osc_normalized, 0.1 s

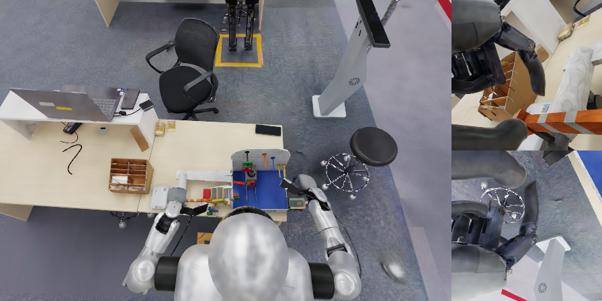R 466 -281 73, 9 32 -94, 99 -9 6, 7, tips 42 133 94, 40 145 114, 15 109 55, -1 115 59, -24 114 57. L 332 281 144, 11 27 -96, -99 4 -10, 30, tips 42 -120 92, 44 -146 128, 17 -105 64, 1 -110 63, -23 -110 63. Camera -19 39 1316, 47 3 -88, 4 -100 -1

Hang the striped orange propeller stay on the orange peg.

[-0.061, 0.012, 0.117, 0.048, -0.012, -0.068, 0.51, 0.005, -0.010, 0.014, 0.002, 0.019, 0.005, 0.000, 0.000, 0.000, 0.000, 0.000, 0.000, 0.000, 0.000, 0.000, 0.000, 0.000, 0.000, 0.000, 0.000, 0.000, 0.39, 0.000, 0.000, 0.000, 0.000, 0.000, 0.000, 0.000, 0.000, 0.000, 0.000, 0.000, 0.000, 0.000, 0.000, 0.000]
